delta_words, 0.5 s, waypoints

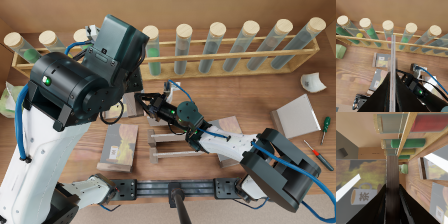R -95 567 230, -88 3 47, 2 100 -4, 23. L -114 407 230, -10 80 59, 98 -1 18, 6. Camera 786, 0 95 31, 100 0 0

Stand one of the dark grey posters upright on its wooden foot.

R left 3 down 2 away 1 tipaway 1 cw 1 open 29 L right 2 up 4 tipaway 1 cw 1 close 6
